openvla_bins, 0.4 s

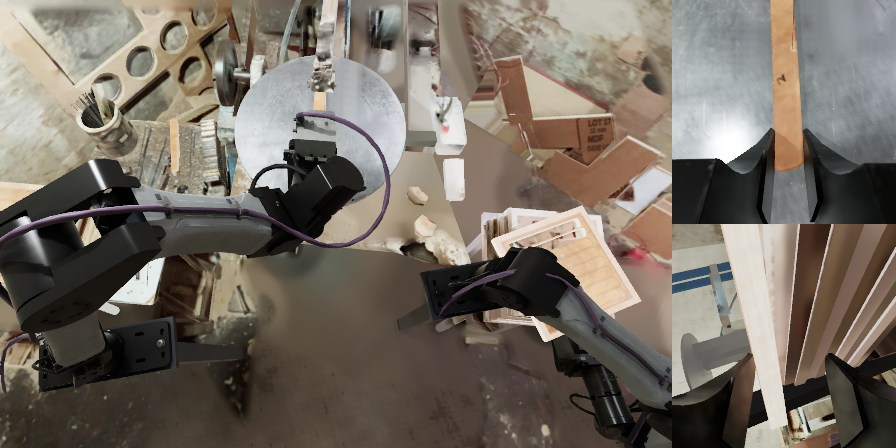R 482 223 914, -2 -79 61, -1 61 79, 57. L -35 -106 761, 6 -70 71, 100 7 -1, 21. Camera 716, 0 -29 -96

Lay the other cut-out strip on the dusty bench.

127 152 113 97 121 97 165 128 127 124 128 128 128 0
